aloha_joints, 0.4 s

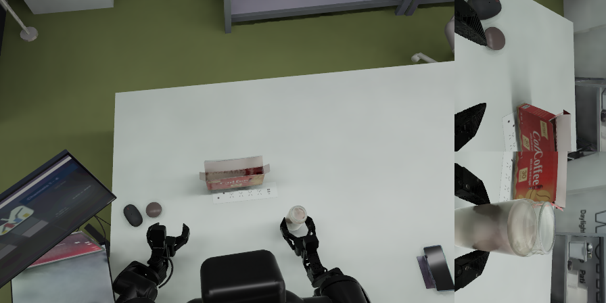R joints 25 -28 23 -82 -23 -24 -12, 344 -262 90, 92 10 -39, 11 -99 1, 70. L joints 25 43 -21 -116 41 16 26, 364 223 130, 76 -12 -63, -14 -99 2, 95. Camera 70 10 1468, 39 -2 -92, -10 -99 -2
[0.428, 0.742, -0.367, -2.022, 0.711, 0.286, 0.446, 1.00, 0.430, -0.495, 0.404, -1.431, -0.408, -0.421, -0.217, 0.74]

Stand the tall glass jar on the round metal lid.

[0.548, 0.906, -0.387, -2.153, 0.597, 0.222, 0.288, 1.00, 0.351, -0.451, 0.497, -1.469, -0.272, -0.325, -0.125, 0.31]
